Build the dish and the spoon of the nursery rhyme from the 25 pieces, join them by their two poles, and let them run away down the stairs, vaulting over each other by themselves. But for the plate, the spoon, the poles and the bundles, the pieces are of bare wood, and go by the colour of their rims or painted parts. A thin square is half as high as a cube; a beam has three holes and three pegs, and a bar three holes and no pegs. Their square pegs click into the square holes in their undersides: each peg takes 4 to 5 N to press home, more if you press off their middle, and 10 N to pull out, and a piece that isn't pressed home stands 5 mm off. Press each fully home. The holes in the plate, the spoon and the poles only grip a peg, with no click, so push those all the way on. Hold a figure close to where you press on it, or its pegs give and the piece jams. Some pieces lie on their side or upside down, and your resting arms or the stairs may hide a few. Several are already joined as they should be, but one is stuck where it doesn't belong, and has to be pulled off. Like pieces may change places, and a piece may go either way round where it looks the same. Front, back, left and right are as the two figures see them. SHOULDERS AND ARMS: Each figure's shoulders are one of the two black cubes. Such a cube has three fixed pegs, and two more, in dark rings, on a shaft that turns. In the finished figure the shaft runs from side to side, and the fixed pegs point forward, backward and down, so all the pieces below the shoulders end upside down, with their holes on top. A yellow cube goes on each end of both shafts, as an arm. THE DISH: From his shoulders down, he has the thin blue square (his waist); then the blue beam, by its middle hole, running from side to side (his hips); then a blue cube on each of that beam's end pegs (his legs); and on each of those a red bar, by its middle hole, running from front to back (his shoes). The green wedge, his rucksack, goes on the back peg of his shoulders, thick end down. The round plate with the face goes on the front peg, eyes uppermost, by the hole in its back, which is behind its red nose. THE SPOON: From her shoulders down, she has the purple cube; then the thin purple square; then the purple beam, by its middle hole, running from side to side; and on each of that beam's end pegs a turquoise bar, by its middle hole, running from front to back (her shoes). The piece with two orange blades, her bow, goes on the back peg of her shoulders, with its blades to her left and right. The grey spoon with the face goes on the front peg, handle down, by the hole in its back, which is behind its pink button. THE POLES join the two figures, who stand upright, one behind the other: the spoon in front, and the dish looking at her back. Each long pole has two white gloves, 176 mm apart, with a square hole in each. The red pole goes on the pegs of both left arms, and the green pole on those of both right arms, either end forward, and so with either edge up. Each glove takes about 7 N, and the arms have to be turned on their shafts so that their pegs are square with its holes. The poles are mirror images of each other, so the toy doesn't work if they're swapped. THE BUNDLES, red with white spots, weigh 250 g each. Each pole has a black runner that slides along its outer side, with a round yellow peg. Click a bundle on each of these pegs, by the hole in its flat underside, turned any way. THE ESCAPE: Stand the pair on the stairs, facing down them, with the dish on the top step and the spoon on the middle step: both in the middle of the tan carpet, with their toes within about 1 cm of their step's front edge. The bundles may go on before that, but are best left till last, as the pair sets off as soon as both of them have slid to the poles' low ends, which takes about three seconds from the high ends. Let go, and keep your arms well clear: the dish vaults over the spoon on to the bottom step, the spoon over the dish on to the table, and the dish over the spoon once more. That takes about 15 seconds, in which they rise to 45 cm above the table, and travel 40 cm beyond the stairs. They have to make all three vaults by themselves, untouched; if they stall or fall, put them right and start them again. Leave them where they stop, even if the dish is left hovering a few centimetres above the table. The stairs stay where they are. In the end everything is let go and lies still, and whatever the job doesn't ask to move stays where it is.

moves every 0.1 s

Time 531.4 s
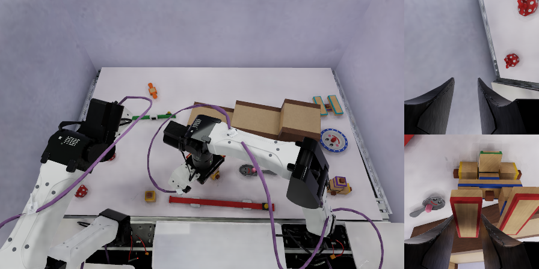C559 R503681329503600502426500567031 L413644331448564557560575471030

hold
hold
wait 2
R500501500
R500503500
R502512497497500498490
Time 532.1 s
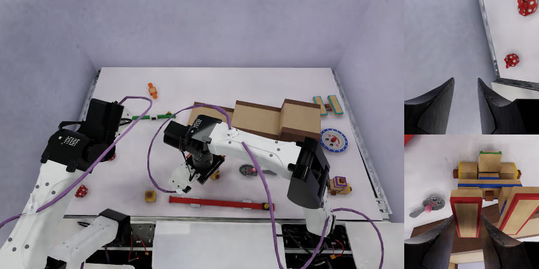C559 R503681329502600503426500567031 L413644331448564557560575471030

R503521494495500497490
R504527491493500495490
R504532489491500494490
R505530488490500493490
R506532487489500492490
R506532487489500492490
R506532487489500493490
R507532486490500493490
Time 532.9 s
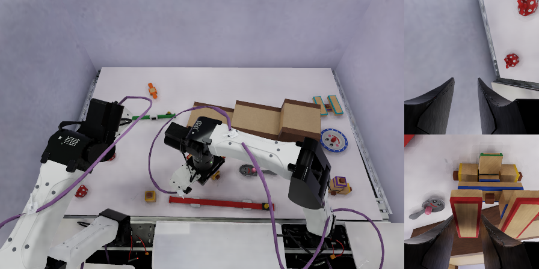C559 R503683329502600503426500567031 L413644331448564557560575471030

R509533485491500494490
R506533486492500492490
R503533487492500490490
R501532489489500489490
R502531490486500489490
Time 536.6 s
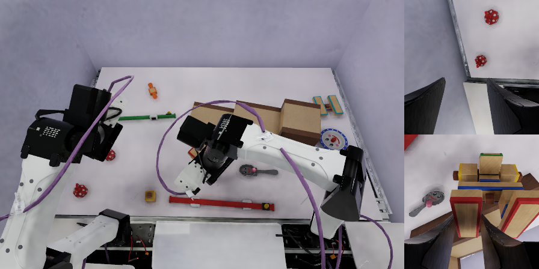C559 R506668326482598510427480565031 L422639328470578556583550476055

R485482495509501530490 L532497488498494471500
R482483497509501530490 L533496489497493471500
R481482499510501531490 L534496490497494471500
R480478500510501532490 L535495491498494471500
R479475501511501534490 L535494492498494470500
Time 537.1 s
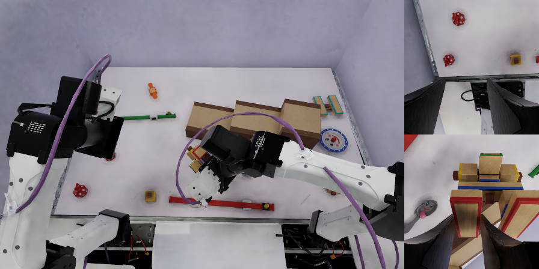C559 R507665323458589519435456562031 L431637326490584553596522483055

R479473502511502534490 L537492493498494470500
R478471503511502535490 L538490494498494470500
R478469503512502535490 L539489495497495470500
R478466504512502536490 L539488495497495470500
R479463505512502536490 L539487495496495470500
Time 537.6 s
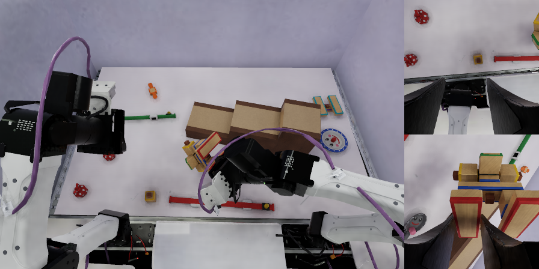C559 R507662321436571528450433556031 L442634324512585551599491490055

R479458505512502537490 L539486496495496470500
R480455505512502538490 L539484496495496469500
R481453504512502538490 L538483496494496469500
R483450503511502538490 L538482495494497469500
R484454503509502532490 L531484496496499476500
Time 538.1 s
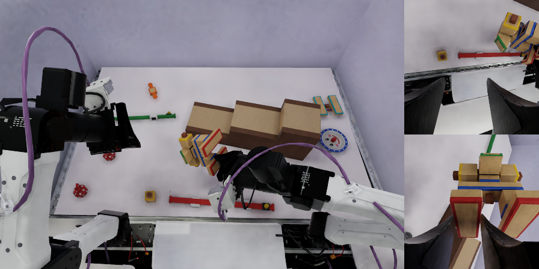C559 R505656320419548534471417548031 L452631323534582547592462499055

R486453503509502531490 L529484497496500478500
R488454502508501530490 L526483498496500479500
R491457501508501529490 L525483499496500480500
R493461501507501525490 L520485499497500484500
R495455499507501528490 L523482498497500481500
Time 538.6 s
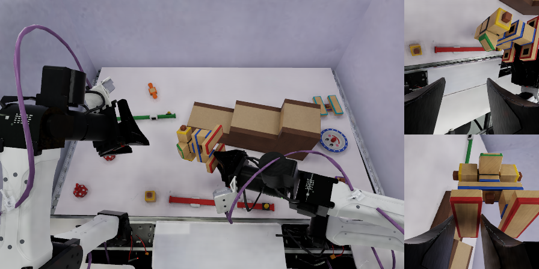C559 R504650320412531537486411543031 L459629322546578542584447506055

R497450497508500532490 L526479498496500477500
R498454498507500529490 L522480499497501480500
R497458499506501525490 L517484501499501485500
R496462500504501520490 L512488501500502490500
R496469500504501517490 L510490502501502492500
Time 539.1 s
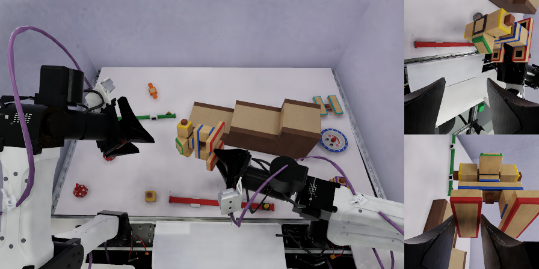C559 R504645319409517537499408539031 L463626321555573540576436511055

R497474501503501515490 L508491502502502494500
R498475501503501514490 L507491502502503494500
R498476501503501513490 L507492502502503495500
R498477501502501513490 L507492501502503495500
R498477501502501513490 L506492501502502495500
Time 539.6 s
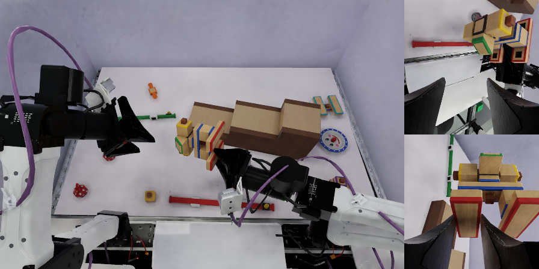C559 R503644319409516537500408538031 L463625321556573539576436511055

R498477501502501513490 L506492501502502495500
R498477501503501513490 L506492501502503495500
R498477501503501513490 L506492501502503495500
R498478501503501512490 L506492501502503495500
R499478501503501512490 L506492501502502495500
R499478501503501512490 L506492501502502495500
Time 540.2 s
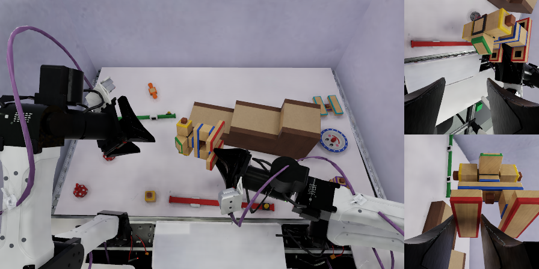C559 R503644319408515537501408538031 L463625321557572539575435511055

R499478501503501512490 L506493501502502496500
R499478501503501512490 L505494502502502497500
R499478501503501512490 L504494502502502497500
R499478501503501511490 L504494502502502497500
R499478501503501511490 L504494501502502497500
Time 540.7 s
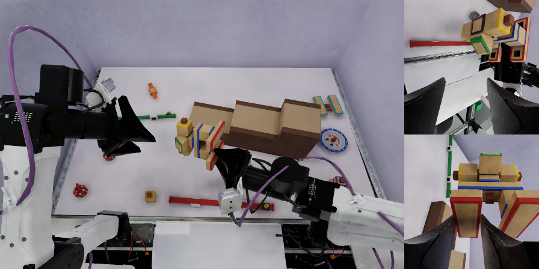C559 R503644319408514537501408538031 L464625321558572539575434511055

R499478501503501511490 L504494501502502497500
R499478501503501511490 L504494501502502497500
R499478501503501511490 L504494501502502497500
R499478501503501511490 L504494501502502497500
R499478501503501511490 L504494501502502497500
R499480500502501510490 L504494501502501498500
R499481500502500509490 L502495501
R499483500502500508490 L501497501
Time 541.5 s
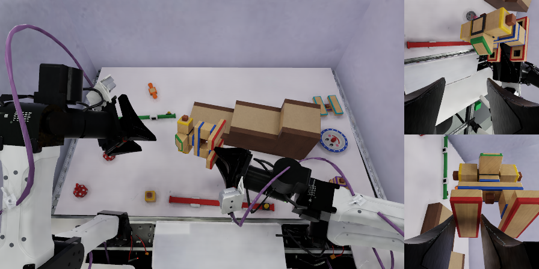C559 R503642320408510538505407538031 L464624321559570539574433509055

R499485500502500507490 L501498500
R499486500502500506490
R499487500502500506490
R499487500502500506490
R499487500502500506490
R499487500502500506490
R499487500502500506490
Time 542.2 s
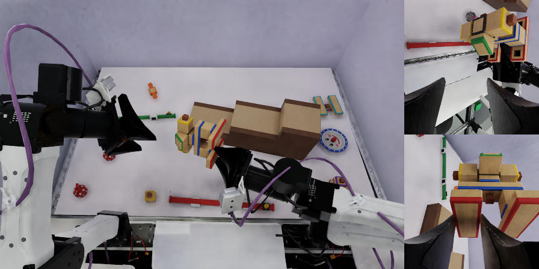C559 R503641320408509539507407537031 L465623321559570539573433509055

R499487500502500506490
R499490500502500504490
R499493500
R500497500
hold
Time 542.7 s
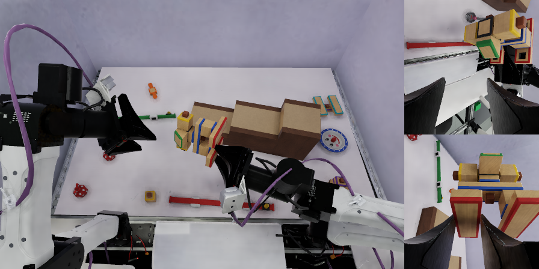C559 R503639320408505539510407536031 L465623321559570540573433509055

hold
R503490498502499507490 L507495499497500493500
R507481495504499514490 L514489499495500486500
R509476493505498518490 L519484498492500480500
R509472492505498519490 L521482498490499477500
R507473493504498516490 L520481498487499476500
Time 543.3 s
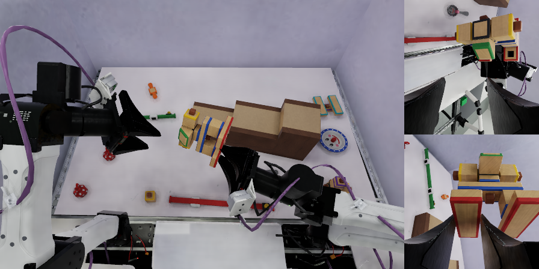C559 R506635318408491538523408532031 L470618321570561536561422513055

R505478494503498513490 L520482498486500475500
R503486496502499508490 L519485498485501476500
R501493498501499504490 L518488499485501479500
R499498499 L515489499487501482500
L511493499491501487500
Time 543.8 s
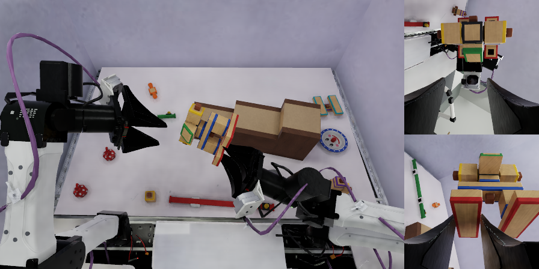C559 R507630317409481537531409529031 L475612320583547529541412525055

L510498500493501491500
R499502500 L510501499494501493500
R499502500 L511502498495502495500
R499502500 L510502498496501495500
R499502500 L509503499497501497500
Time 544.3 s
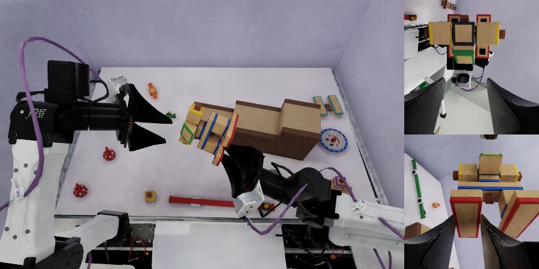C559 R507630317409481537531410529031 L479611321587543526535411529055

R499502500 L508506499497500498500
R499502500 L506505499
R499502500 L503506499
R499502500 L500506500
R499502501 L499508500
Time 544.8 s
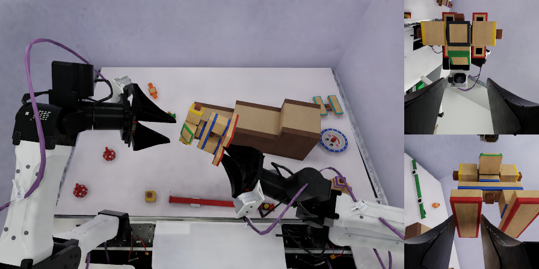C559 R507630317409481537531410529031 L481610321588541525533410530055

R499502501 L499508499
R499502501 L499508499
R499502500 L499508499
R499502500 L499508499
R499502501 L499508499
R499502501 L499508499
R499502501 L499505499
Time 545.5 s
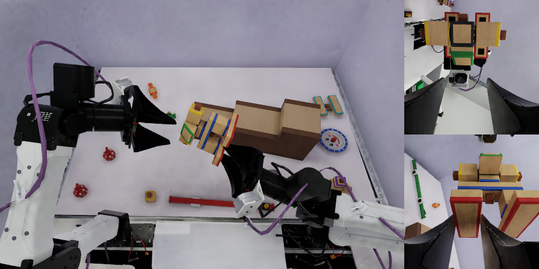C559 R507630317409481537531410529031 L481612321588541524533411531055

R499502500 L499503500
R499502500 L500502501
R499502500 L500502501
R499502501 L500502501
R499502501 L499502501
R499502501 L499503501
R499502500 L499502501
R499502501 L499502501
R499502501 L499502501
R499502501 L499502501
R499502500 L499502501
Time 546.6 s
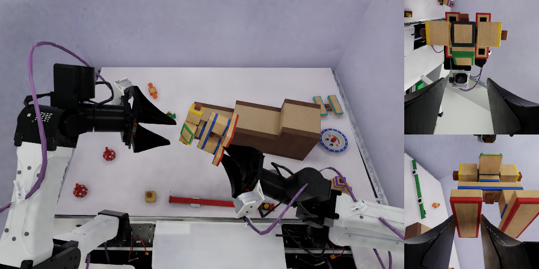C559 R507630317409481537531410530031 L481612321588541525533411531055

R499502500 L500502500
R499502501
R499502501
R499502500
R499502500
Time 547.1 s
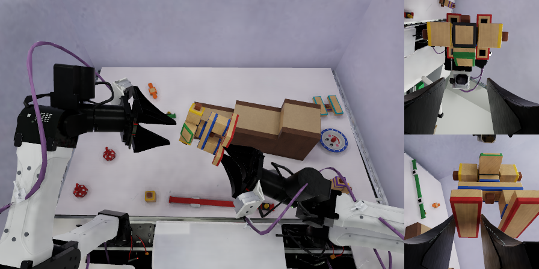C559 R507630317409481537531410530031 L481612321587542525534411531055

R499502500
R499502501
R499502500
R499502500
R499502500
R499502501
R499502501
R499502501
hold
R499502500
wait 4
L505503500500501499526
L510505499500501498526
L510505499500501499519
L507501502
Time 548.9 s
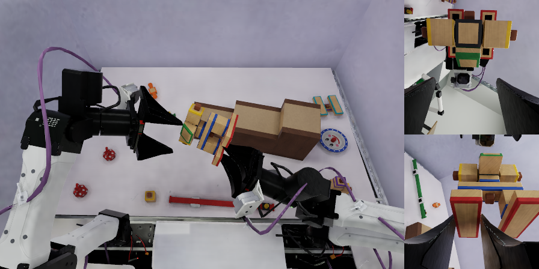C559 R507630317409481537531410530031 L483614319588542522534411531081

L508500507
L511503509
L510504507
L510504508
L509502509501497499500
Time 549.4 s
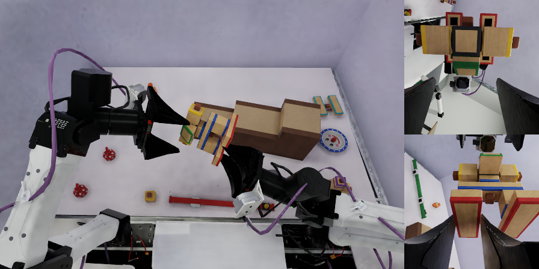C559 R507630317409481537531410530031 L487616320588542522534411531081

L509503508
L507501508
L507500508502498500500
L507500507
L507501506
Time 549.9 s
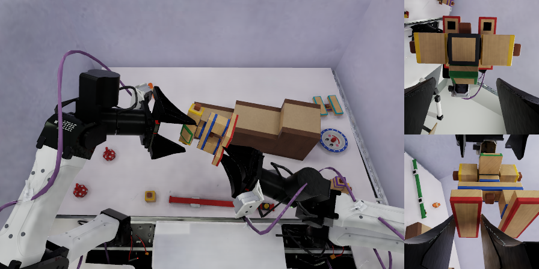C559 R507630317409481537531410530031 L490617321588541522534411531081

L506503507
L505503507
L503502507
L502501506
L501500506
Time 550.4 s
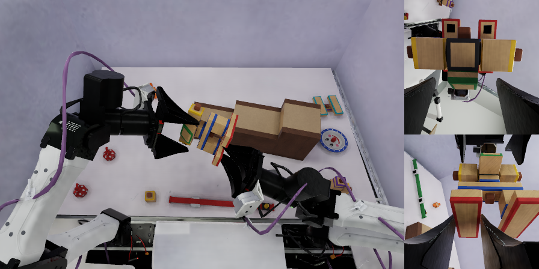C559 R507630317409481537531410530031 L492617321588541523534411531081

L501500505
L501501504
L501501504
L501501504
L500501504
L500501504
L500501504
L500501504
L500501504
L500501504
L500501504
L501501503
L501501503
hold
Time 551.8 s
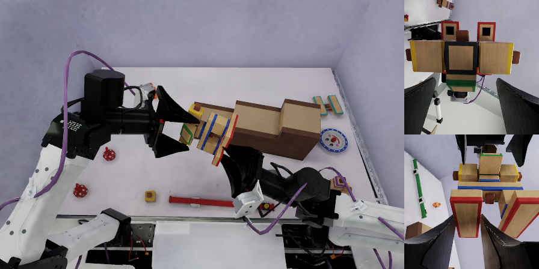C559 R507630317409481537530409530031 L492618322588541524533411531081

hold
hold
hold
L500500500500500500460
L500500500500500500460
L500500500500500500460
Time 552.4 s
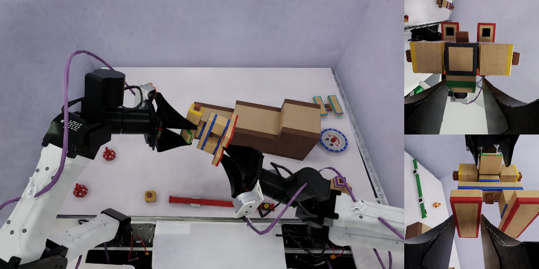C559 R507630317409482537530409530031 L492618323588541524534411531041

L500500500500500500460
L500500500500500500462
L500499500500500500470
L500499500500500500470
L500499500500500500470
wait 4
R500500500500500500515
R500500500500500500515
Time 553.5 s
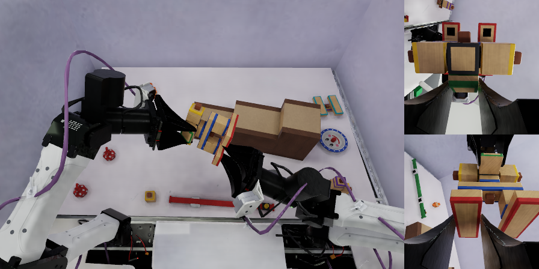C559 R507630317409481537531410530037 L492618323588542524534411531031

R500500500500500500515
L500498498
L499496496
L499495496
L499495496
L500495496
L500495495
R502501498 L500495496
R505501496 L500495496
R511501492 L500495496
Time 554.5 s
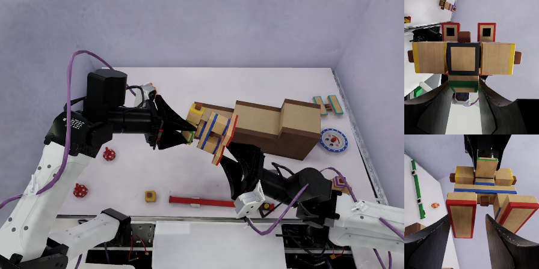C559 R507629316409480536531410529045 L492619324587543524534412533031

R516503487 L500495496
R524505491495503497500 L500495496
R530507496491506496500 L499495497
R528512511484510492500 L499495497
R522519522478512488500 L499495497
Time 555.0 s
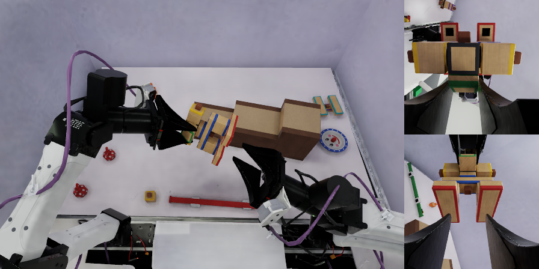C559 R517624312411477539536412532045 L492619323587543524534412533031

R518520531474514487500 L500495496
R519523534473515487500 L500495496
R521525534473516489500 L500495496
R521526532473516490500 L499495497
R524526530473517492500 L499495497
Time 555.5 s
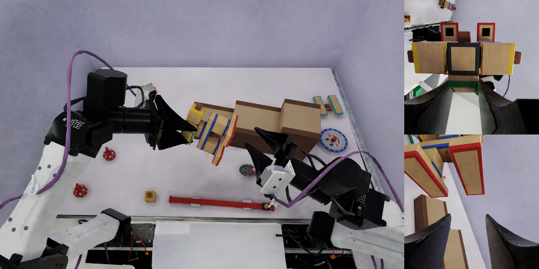C559 R526624324419495558538420547045 L492619323587543524534412533031

R526523529474517493500 L499496497
R529521528475518495500 L500496496
R531519527476519496500 L500496496
R533519525477519497500 L500496496
R534519523478520498500 L499496497
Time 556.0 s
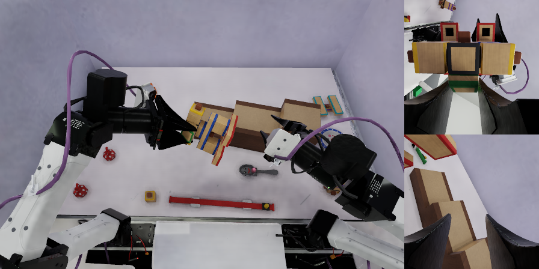C559 R538626335435512575550432554045 L492619323587543524534412533031

R537519522479521499500 L499496497
R538518521480521499500 L500496497
R540518520481522500500 L500496497
R542517519482522500500 L500497498
R540516515483521501500 L500497498
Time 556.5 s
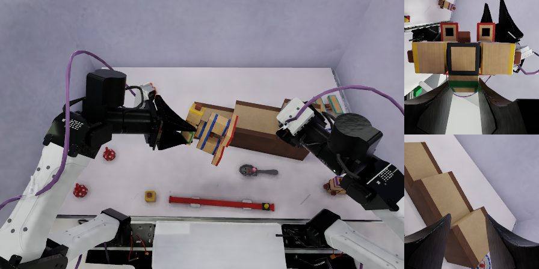C559 R552629344457526586565443550045 L492619323587543524534412532031

R536515511485519501500 L500497498
R529513508487516501500 L500497498
R519512503490511500500 L500497498
R517511502491510500500 L500497498
R516509502492509500500 L500497498
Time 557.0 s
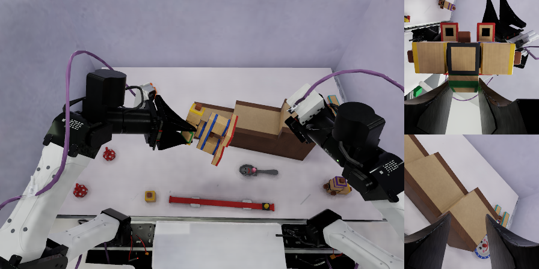C559 R561631346470534589573449545045 L492619323587543524534412532031

R518508503493509500500 L500497498
R517507503493509500500 L500497498
R515507502494508500500 L501497498
R513507501494507500500 L500497498
R513506501494507501500 L500497498
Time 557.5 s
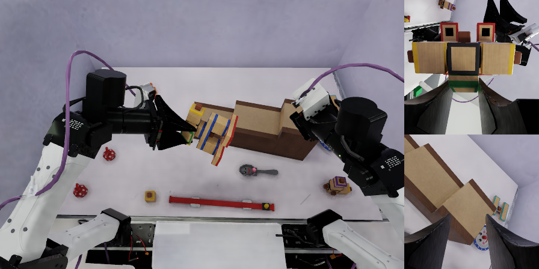C559 R566632348477538590577451541045 L492619323587543524534412532031

R512506501494507501500 L500497498
R509505500495505500500 L500497498
R505505499496504500500 L500497498
R504504498496503500500 L500497498
R504504498497503500500 L501497497
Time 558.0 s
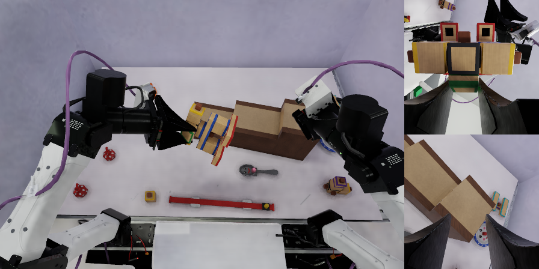C559 R567632348479539590579452539045 L492619323587543524534412532031

R504504498497502500500 L501497497
R504504498497502500500 L500497498
R504504498497502500500 L500497498
R504504498497502500500 L500497498
R503504498497502500500 L500497498
R503504498497502500500 L500497498
R503503498497502500500 L500497498
R502502498 L500497498
R502502499 L500497498
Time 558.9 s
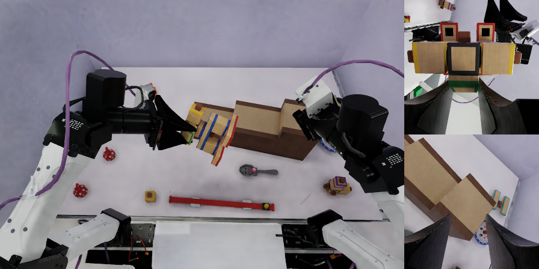C559 R568633348480540589579453539045 L492619323587543524534412532031

R502502499 L500497498
R502503499 L500497498
R502503499 L500497498
R502502499 L500497498
R502502499 L500497498
R502502499 L500497498
R502502499 L500497498
R502502499 L500497498
R516505503495508500500 L500497498
R529508507493514501500 L500498499
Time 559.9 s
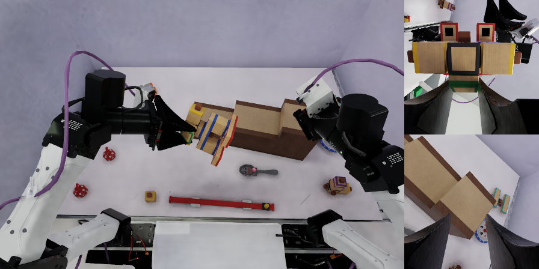C559 R570633348483542589581454537045 L492618323587542524534412532031

R540510510490520502500 L501498499
R543514510488522503500 L501498499
R540516508487521504500 L501498499
R540518506487521505500
R539520505487521505500
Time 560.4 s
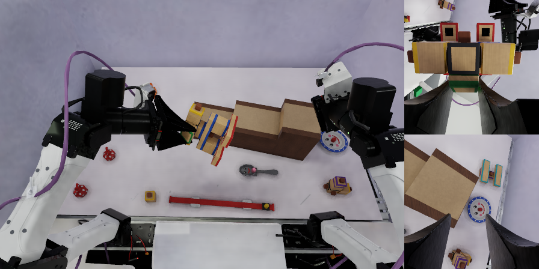C559 R586638353506554584590461519045 L492618323587542524534411532031

R538522504486520506500
R536526505486519507500
R535526505486519508500
R532530506486518510500
R529533506485517511500
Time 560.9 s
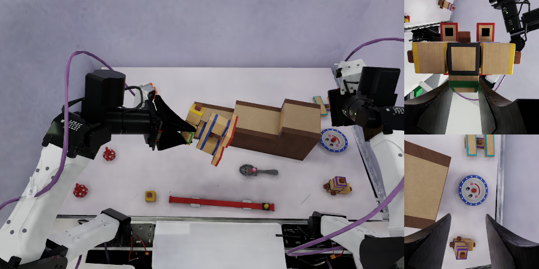C559 R602648356522569569596471499045 L492618323587542524534411532031

R526537506485516512500
R523539506486515513500
R513528503490510510500
R511529503490510510500
R510530503490510511500
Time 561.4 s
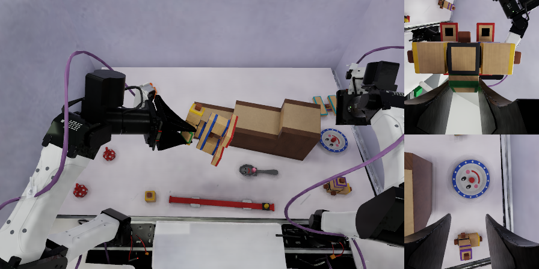C559 R611660359524581553597481485045 L492618323587542524534411532031

R509525503492509510500
R512534502490510511500
R510537501489510512500
R507532501491509511500
R507536501490509511500
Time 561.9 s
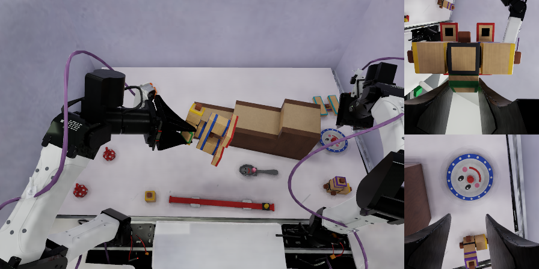C559 R617673361520590539596490474045 L492618323588542524534411531031

R505535499491509511500
R505533500492508511500
R504525500494506509500
R502520501496505507500
R500515502498504505500
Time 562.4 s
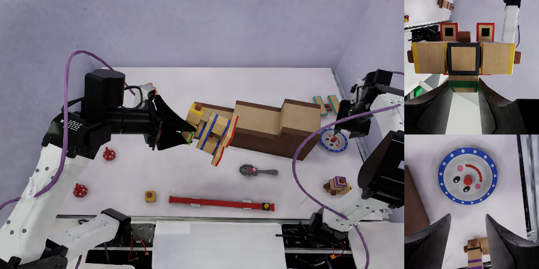C559 R619685360515595528594496465045 L492618323588542524534411531031

R500514503499503505500
R501515502499503504500
R501514501499502504500
R500511501499502503500
R499511500499501503500
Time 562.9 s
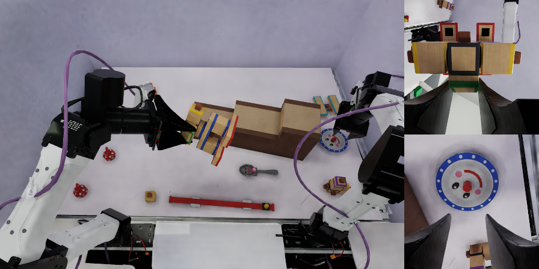C559 R621688362514595527593498462045 L492618323588542524534411531031

R498512500499500503500
R499513500499500503500
R498513499499500503500
R498512497499500503500
R497510496498500503500
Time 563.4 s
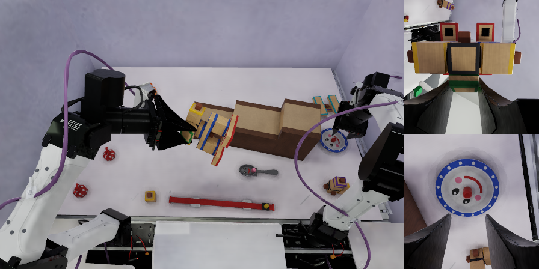C559 R621690363513595528592498462045 L492618323588542524534411531031

R496509495498500503500
R496509493498500503500
R496509493498500503500
R496508493498500503500
R496509493497500503500
R496509493497500503500
R496509493497500503500
R496508493497500503500
R496508493498500503500
R496507493498500503500
R496508493498500503500
R496508493498500503500
R495508493497500503500
R496507493497500503500
R495508493497499503500
R496508493497499503500
R496508492497499503500
R495507493497499503500
R496507493497499503500
R496507493497499503500
R496507493497499503500
R496507493498499502500
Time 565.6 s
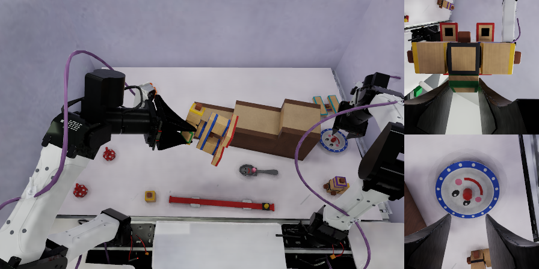C559 R621691364513595528592499461045 L492618323588542524534411531031

R496507493498499502500
R496507493497499502500
R496507493498499502500
R496507493498499502500
R496507493498499502500
R496507492497500502500
R496507492497500502500
R497506493
R497505494
R497505494
R497505494
R497505494
R497505494
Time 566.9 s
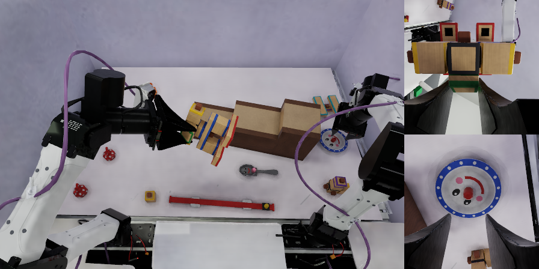C559 R621692363512595527592499462045 L492618323588542524534411531031

R498503495
R499502497
R499501498
R499501498
R499501498
R499501498
R499501498
R499501498
R499501498
R499501498
hold
